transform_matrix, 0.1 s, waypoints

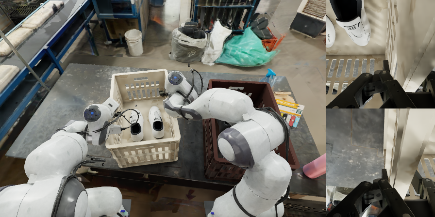R 638 -11 277, 48 6 -87, -13 99 -1, 39. L 480 330 271, 56 8 -83, -13 99 1, 39. Camera -113 -7 1112, 61 3 -79, 2 -100 -2
right matrix: -0.866 -0.135 0.481 0.638 -0.121 0.991 0.061 -0.011 -0.485 -0.005 -0.875 0.277; gripper: 0.039
left matrix: -0.821 -0.128 0.556 0.480 -0.101 0.992 0.080 0.330 -0.562 0.009 -0.827 0.271; gripper: 0.039

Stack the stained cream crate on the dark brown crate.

right matrix: -0.862 -0.137 0.488 0.646 -0.119 0.991 0.068 -0.009 -0.493 0.001 -0.870 0.274; gripper: 0.040
left matrix: -0.812 -0.139 0.567 0.480 -0.115 0.990 0.078 0.333 -0.572 -0.002 -0.820 0.270; gripper: 0.040
